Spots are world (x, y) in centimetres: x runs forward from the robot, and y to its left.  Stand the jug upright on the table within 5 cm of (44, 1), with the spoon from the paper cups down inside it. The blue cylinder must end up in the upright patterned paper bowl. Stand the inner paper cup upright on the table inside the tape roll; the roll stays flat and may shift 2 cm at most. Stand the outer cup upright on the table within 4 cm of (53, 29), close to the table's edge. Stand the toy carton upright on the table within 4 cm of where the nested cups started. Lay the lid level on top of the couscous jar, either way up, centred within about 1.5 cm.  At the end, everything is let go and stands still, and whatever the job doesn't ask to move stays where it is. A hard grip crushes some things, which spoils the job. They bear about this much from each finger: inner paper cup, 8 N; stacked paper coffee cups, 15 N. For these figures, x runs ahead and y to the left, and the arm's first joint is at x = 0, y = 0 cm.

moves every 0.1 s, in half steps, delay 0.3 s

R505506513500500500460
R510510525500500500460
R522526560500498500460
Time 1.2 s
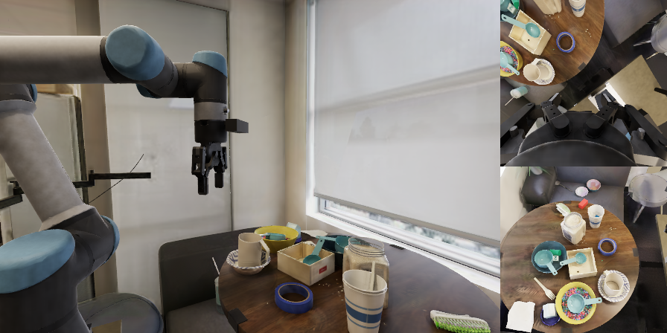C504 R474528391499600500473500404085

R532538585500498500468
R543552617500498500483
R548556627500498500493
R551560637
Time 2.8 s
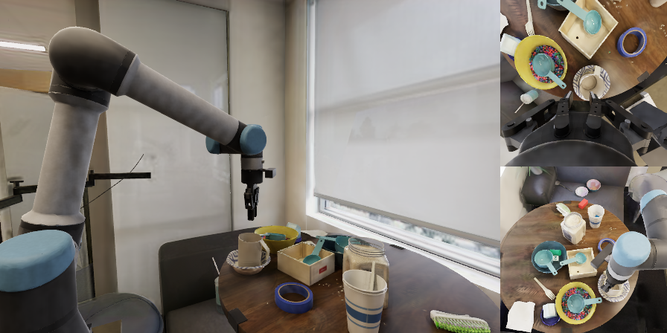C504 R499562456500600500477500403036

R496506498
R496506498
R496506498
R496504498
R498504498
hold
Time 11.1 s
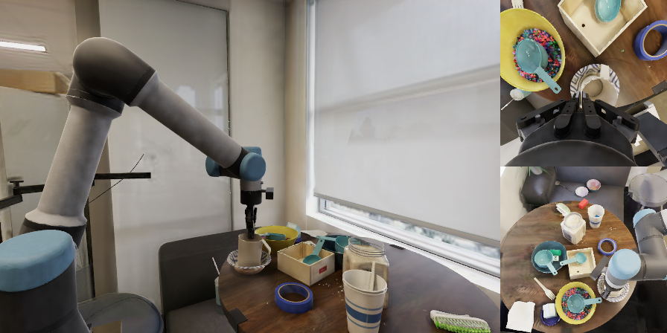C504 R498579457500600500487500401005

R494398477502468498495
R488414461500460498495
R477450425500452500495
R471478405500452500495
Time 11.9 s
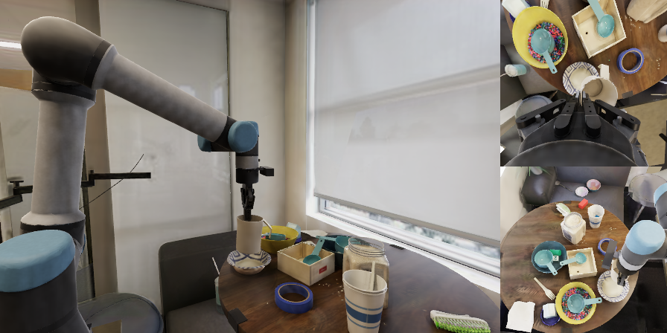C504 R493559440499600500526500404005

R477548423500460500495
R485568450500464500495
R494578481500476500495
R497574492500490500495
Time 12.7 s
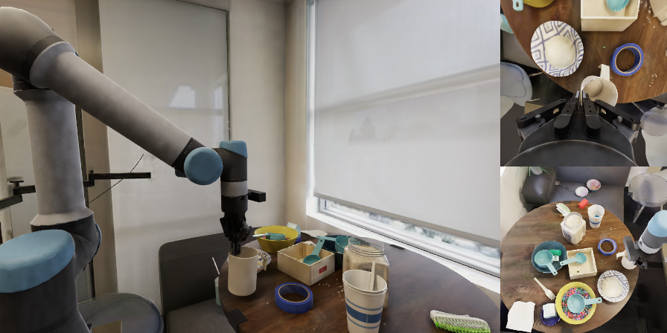C504 R486577417500600500561500421005

R498504500
R498502500
R498502500
R498500500500500500521
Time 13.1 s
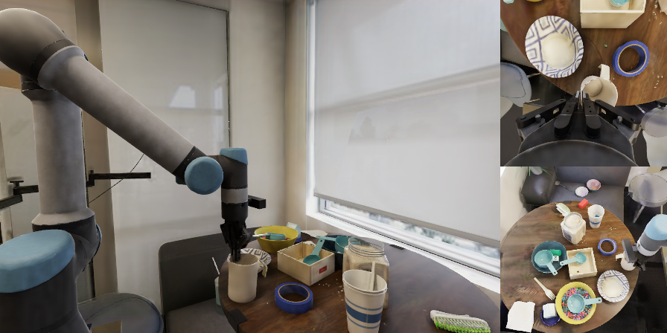C504 R486580417500600500561500421005

R498500500500500500521
R498500500500500500521
R498500500500500500510
hold
hold
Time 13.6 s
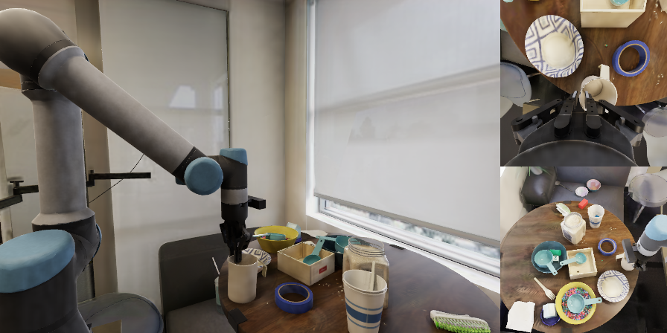C504 R486580417500600500561500421021

hold
R500484500
R500470500
R502438498500496500500
R506416499502494500500
R527414487502488502500
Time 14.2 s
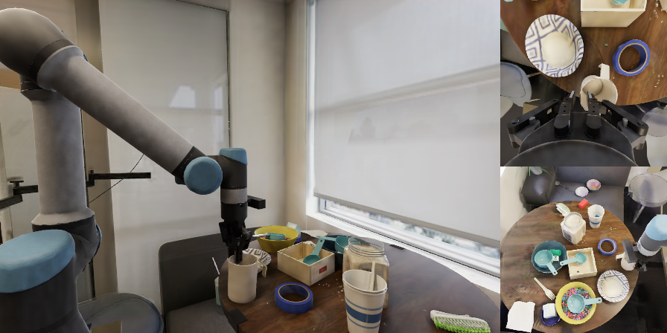C504 R485579417500600500561500421026

R546428476504484502500
R585452456504478504500
R606464444504476504500
R629472430503476506500
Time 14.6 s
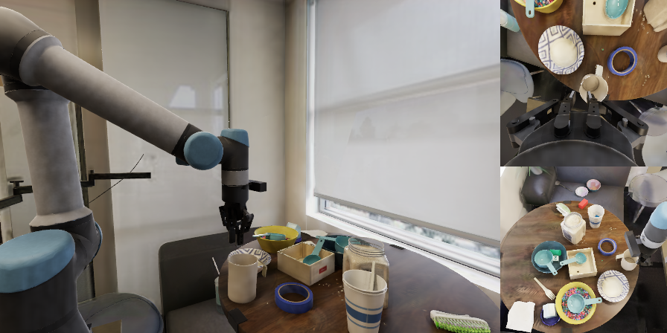C504 R487566415499600501565501424026

R634472426504474504500
R638472423505474507500
R638472423503472506500
R638472423503472506500
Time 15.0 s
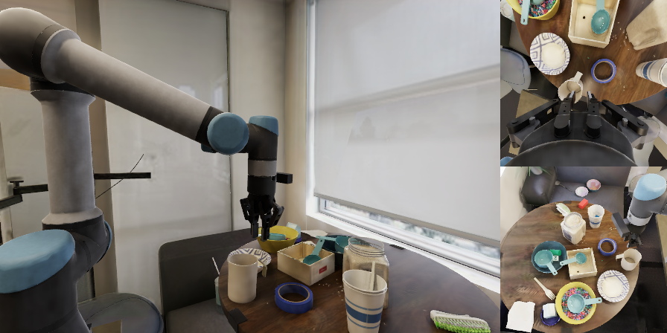C504 R506559405495600502575505434026

R638472425504472504500
R638474423505472507500
R638474423505472507500
R627478428503474506500
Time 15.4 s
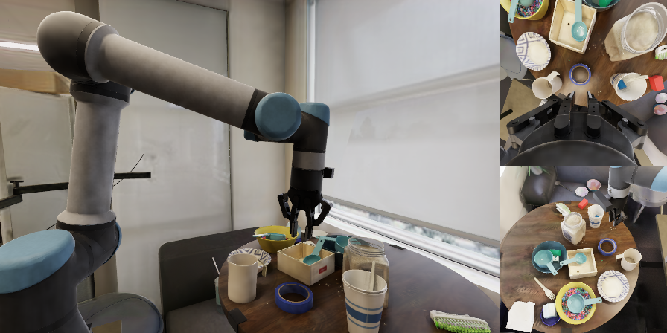C504 R533553390491600504586510450026

R613482436504478504500
R583504452502482504500
R562524464504482504500
R532538481502486504500
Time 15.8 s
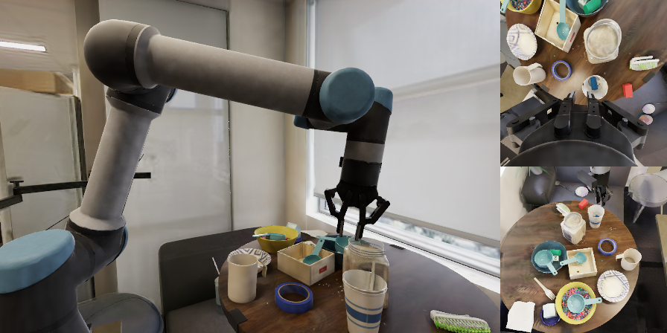C504 R553549379487599504592514463026

R517538488502490502500
R505526494
R504514496
R502504498
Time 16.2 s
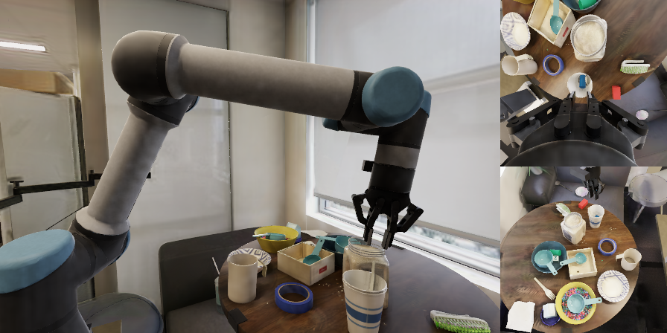C504 R563553373484599504595516473026

R502504498
R502504498
R502504498
hold
hold
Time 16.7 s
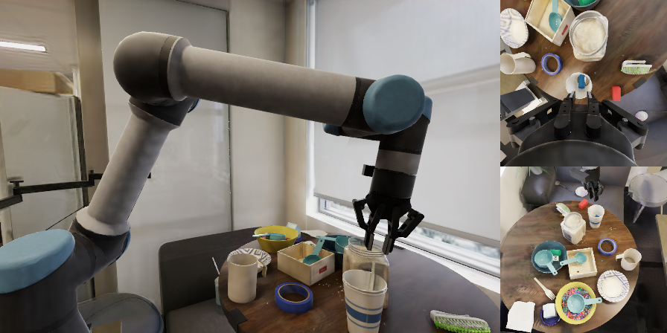C504 R563554373484599504595516474026

hold
R505510509500498500500
R508518519500496500500
R515536536500492500500
R518546546500490500500
R512552539500492500500
